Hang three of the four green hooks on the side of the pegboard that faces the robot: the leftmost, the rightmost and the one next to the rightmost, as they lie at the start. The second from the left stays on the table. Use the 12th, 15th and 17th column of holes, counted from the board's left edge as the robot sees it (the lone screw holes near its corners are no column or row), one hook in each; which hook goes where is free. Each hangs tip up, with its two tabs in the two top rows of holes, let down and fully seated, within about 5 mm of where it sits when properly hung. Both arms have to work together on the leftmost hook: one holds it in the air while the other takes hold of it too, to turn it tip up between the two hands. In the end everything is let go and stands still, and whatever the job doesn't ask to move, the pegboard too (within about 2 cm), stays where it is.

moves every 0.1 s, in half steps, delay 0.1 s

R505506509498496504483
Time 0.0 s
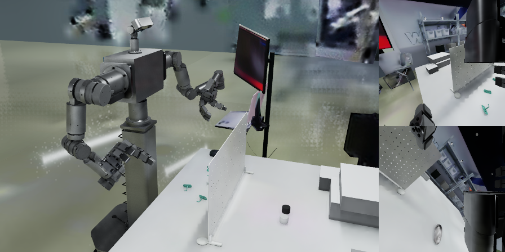C521 R454671594585539465538501592162e385665622 L554671797586539468480468407168e507660836

R512510519497492506483
R515512522497490506494
R515512522497490508500
R515510522497490508500
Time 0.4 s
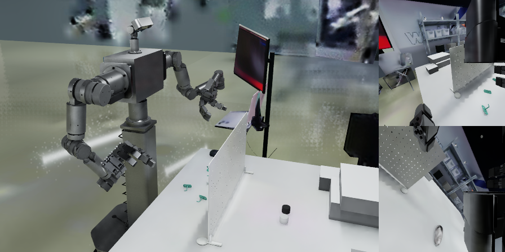C521 R456674598585543469533504594146e385665622 L554671797586539468480468407168e507660836

R515510522497490506500
R508506514498494504500e494500514
R508506514498496504482e493500512
R509510516497494506482
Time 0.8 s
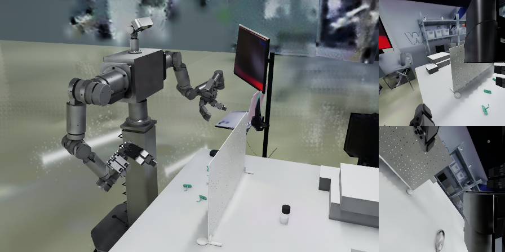C521 R459676601585546472527507596140e385665623 L554671797586539468480468407168e507660836

R515510522496490507494
R515510522497490508500
R515510522497490508500
R515512522497490506500
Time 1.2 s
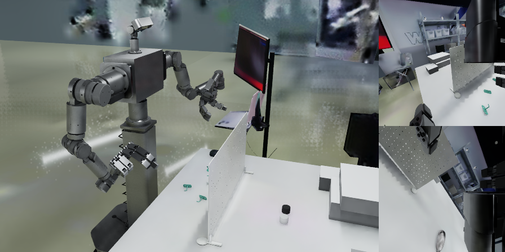C521 R462679605583551476521511597129e385665623 L554671797586539468480468407168e507660836

R509506513498494504500
R509504513498494504482
R513508520497492506482
R515510522496492507495
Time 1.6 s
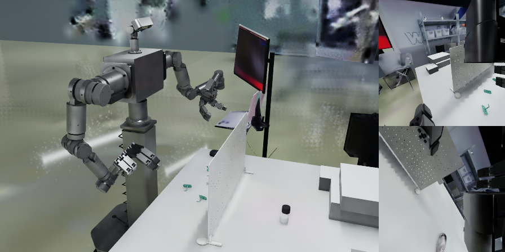C521 R464681608582554479517513598114e386665623 L554671797586539468480468407168e507660836

R515510522497490506500
R515510522498490507500
R515510522497490508500
R508504514498494504500
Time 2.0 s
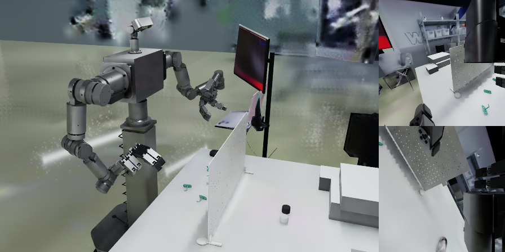C521 R467684612579559483510516598111e386665623 L554671797586539468480468407168e507660836

R508504514498494504482e496500504
R513508520497492506482
R513510520497492506494
R515510522497490506500
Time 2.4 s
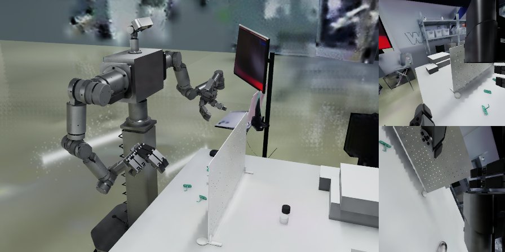C521 R470686616577562486503519598094e386665623 L554671797586539468480468407168e507660836

R515510522497490508500
R515510522497490508500
R509504513498494504500
R509504513497494503482
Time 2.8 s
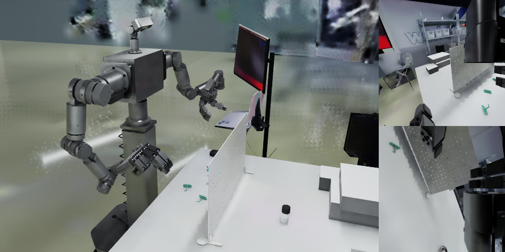C521 R473689620574566489497520598094e386665622 L554671797586539468480468407168e507660836

R513508520497492506482
R515510522498490507494
R515508522498490507500
R516508520496490507500
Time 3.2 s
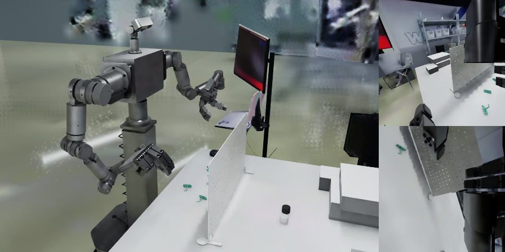C521 R475691623571570492490522597077e387665621 L554671797586539468480468407168e507660836

R515508522497490506500
R513508520498492507500
R515508522497490508500
R515508522496490507500
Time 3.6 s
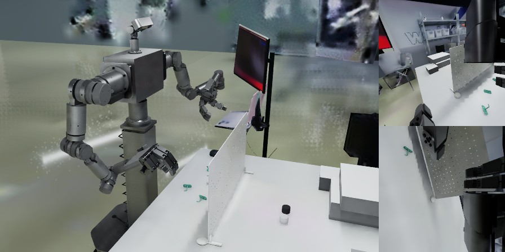C521 R479694628567574495482523596077e388665619 L554671797586539468480468407168e507660836

R515510522496490507500
R516510523498490507500
R515506519497492506500
R515506519497490506500
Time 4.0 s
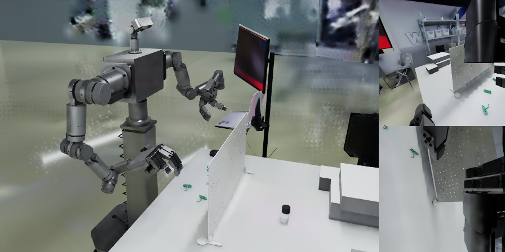C521 R482696632563578497475524594077e389665618 L554671797586539468480468407168e507660836

R513510520497490508500
R513510520497490508500
R515508522498490507500
R516508520496490507500
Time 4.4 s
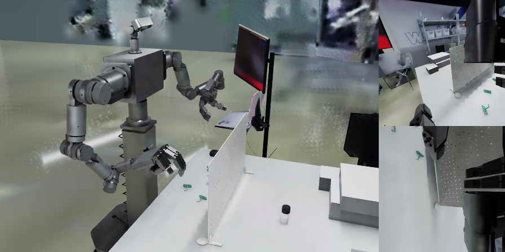C521 R485699636557582500467524591077e390665616 L554671797586539468480468407168e507660836

R512506519497492506500
R512506519497492506500
R513508520497490508500
R516508520497488508500
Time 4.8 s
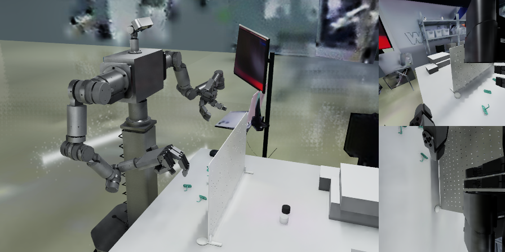C521 R488701639553585501461524589077e391665614 L554671797586539468480468407168e507660836

R516508520497490508500
R515510522497490508500
R509506516498492504500
R511506514497492506500
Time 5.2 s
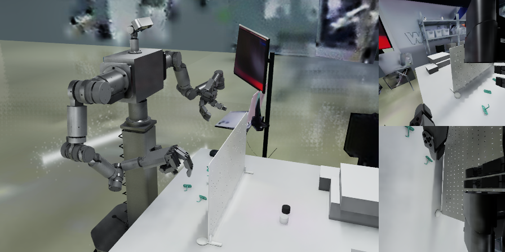C521 R491704643547588503452523585077e392665612 L554671797586539468480468407168e507660836

R515508519496490507500
R516508520496490507500
R516510520497490508500
R515508522497488508500
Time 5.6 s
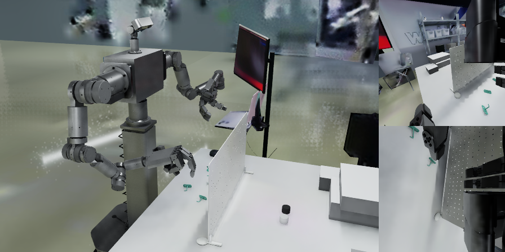C521 R495707647541591504445521581077e394665610 L554671797586539468480468407168e507660836

R508504512498492504500
R508504512498492504500
R514510517497490508500
R516510520495490510500
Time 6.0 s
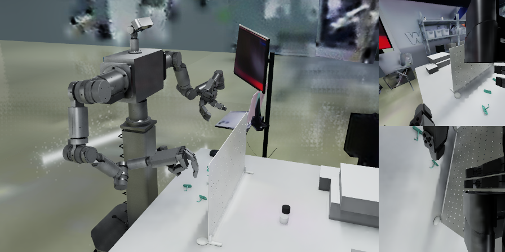C521 R497709650535594504438519576077e396664608 L554671797586539468480468407168e507660836

R516508520495488510500
R514506517497490508500
R514508517496490507500
R513510520497488508500
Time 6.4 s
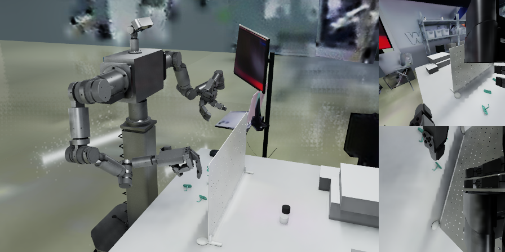C521 R501712654528596504432517571077e399664606 L554671797586539468480468407168e507660836

R515510519495488510500
R516510518495488510500
R512508516498490507500
R511508514496490507500
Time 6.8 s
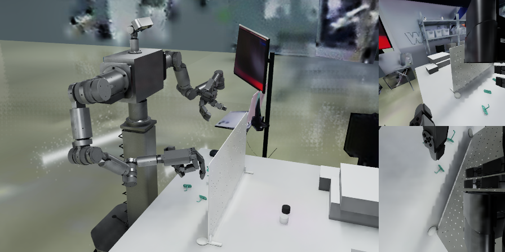C521 R504714657520598503425513565077e403663604 L554671797586539468480468407168e507660836

R514512517495488510500
R515510519495486510500
R515510519495486510500
R511504512497492506500
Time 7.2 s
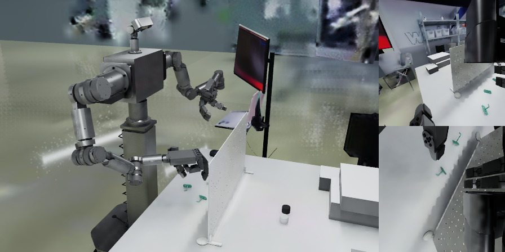C521 R506718661511599502418508557077e407663603 L554671797586539468480468407168e507660836

R510506510497492506500
R511514517497486511500
R514514517495484513500
R514510515494488508500
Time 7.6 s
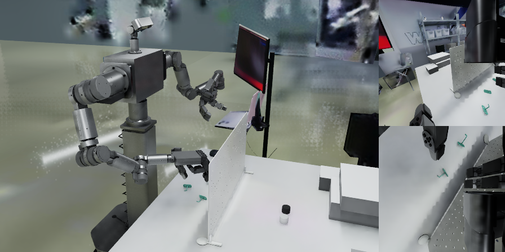C521 R509721663504600500413503550077e412661602 L554671797586539468480468407168e507660836

R512512513494488511500
R512516516494484514500
R515514513494484511500
R511510509496488507500
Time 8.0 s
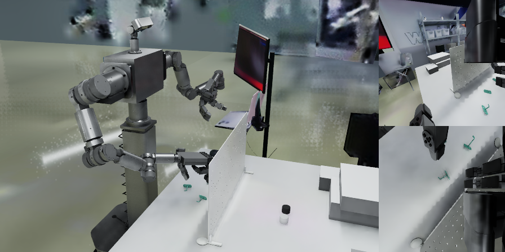C521 R511724666494600496409497541077e419659601 L554671797586539468480468407168e507660836

R508510509495490510500
R507514510494488511500
R508510509497488508500
R507510507497488508500
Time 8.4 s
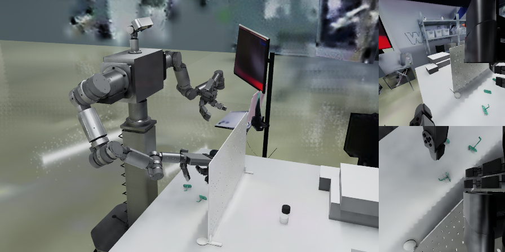C521 R513727668487599493407490534077e426656601 L554671797586539468480468407168e507660836

R507508504494490505500
R504508504496494504500
R501510504
R500512503499496501500
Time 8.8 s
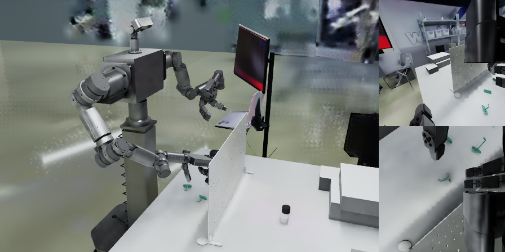C521 R514729669483598491406487530077e431654601 L554671797586539468480468407168e507660836

R500510503
R503508500497496500500
R500508503
R500506503499496501500
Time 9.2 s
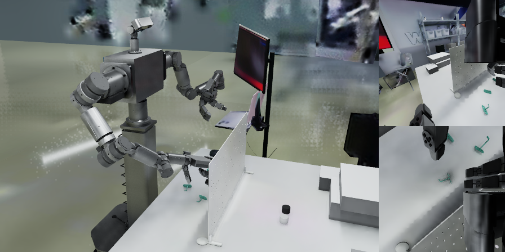C521 R514731669483598489405486529077e434653602 L554671797586539468480468407168e507660836

R500506503
R503504500
R500506503
R500506503499498501500
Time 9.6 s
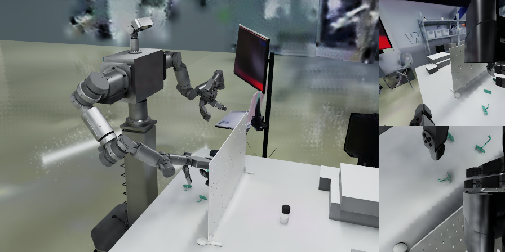C521 R515732670482598489405485528077e435652602 L554671797586539468480468407168e507660836

R499504501
R499504501
R499506501499498501500
R499506501
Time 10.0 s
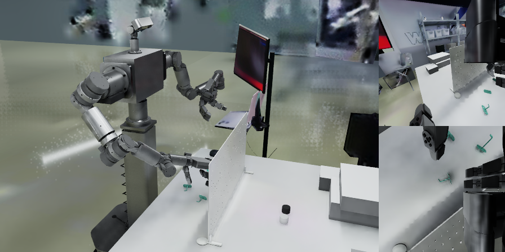C521 R515733670481597489405484527077e436651603 L554671797586539468480468407168e507660836

R500504503
R499504501500496500500
R499504501
R500504500
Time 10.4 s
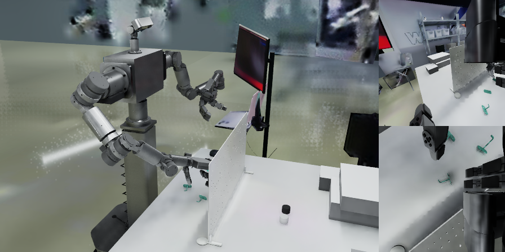C521 R515734670480597489405484526077e438651604 L554671797586539468480468407168e507660836

R499504501
R499502501
R499502501
hold
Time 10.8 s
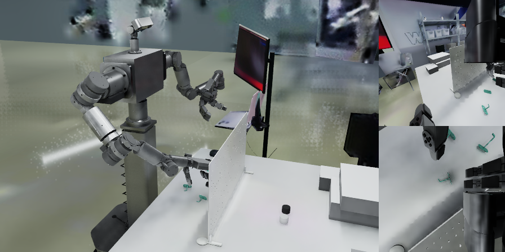C521 R515734670480597488405484526077e438650604 L554671797586539468480468407168e507660836

hold
hold
R499512501499500501500
R497524500
R497522500
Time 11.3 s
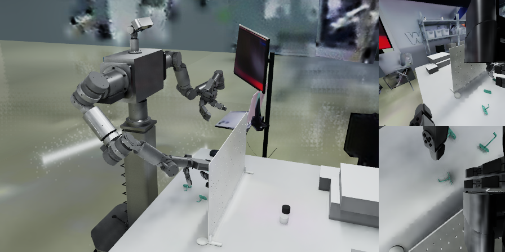C521 R515737670480597488405484526077e439651606 L554671797586539468480468407168e507660836

R499522499499502501500
R500526500499504501500
R499522501
R497522500500502500500
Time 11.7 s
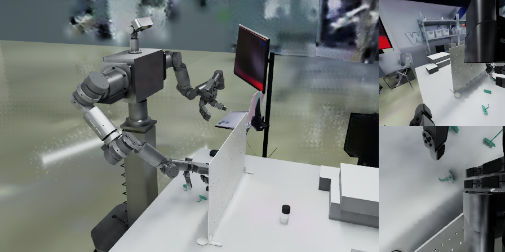C521 R515741670480597487405484528077e439651609 L554671797586539468480468407168e507660836

R499528499500504500500
R499524501
R496514501
R493510498
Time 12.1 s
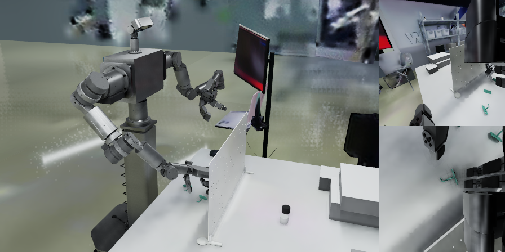C521 R515745670479597488406484530077e439653613 L554671797586539468480468407168e507660836

R486508494
R482504490
R488502493
R488500493
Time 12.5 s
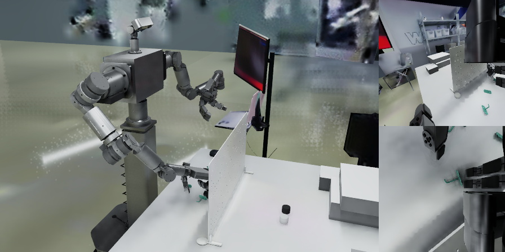C521 R512747669479597487406484529077e437654612 L554671797586539468480468407168e507660836

R483500491
R486502491
R488502493
R486500494
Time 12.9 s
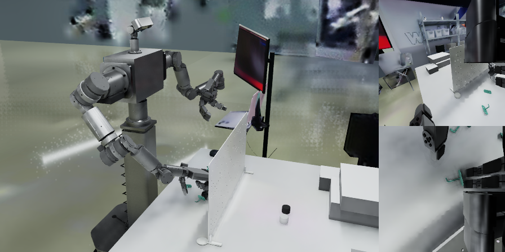C521 R509747667479597487406484529077e435654609 L554671797586539468480468407168e507660836

R485500492
R490500495
R493500496
R490500495
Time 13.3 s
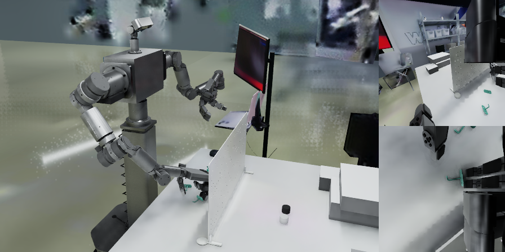C521 R507747666479597487406484529077e433655606 L554671797586539468480468407168e507660836

R489502494
R492502494
R493500496
R493500496
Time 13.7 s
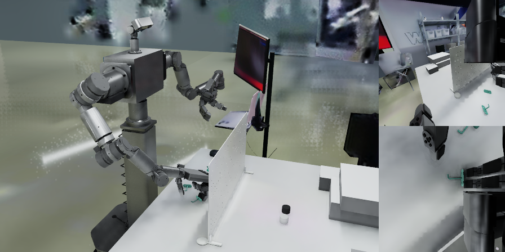C521 R505747665479597487406484529077e432655605 L554671797586539468480468407168e507660836

R494500497
R494500497
R493500498
R494500497
